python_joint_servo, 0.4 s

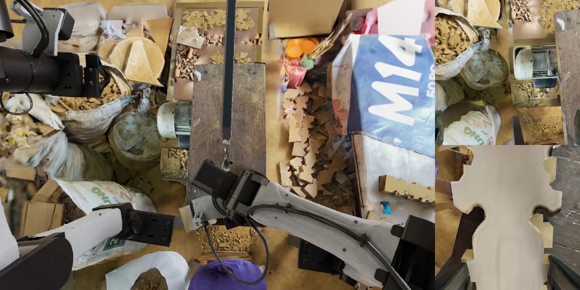R joints 70 95 57 -45 -7 -45, 86 21 445, -8 16 -98, 90 43 0, 58. L joints 14 77 98 -84 5 10, 270 322 708, 46 3 -89, 4 -100 -1, 98. Camera 58 -2 1123, 26 11 -96, 14 -99 -7
right.servo_j([1.213, 1.655, 0.996, -0.788, -0.128, -0.793])
right.gripper.move(0.058)
left.servo_j([0.243, 1.340, 1.705, -1.470, 0.084, 0.180])
left.gripper.move(0.098)

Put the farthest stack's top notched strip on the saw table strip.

right.servo_j([1.223, 1.706, 0.993, -0.731, -0.136, -0.818])
right.gripper.move(0.030)
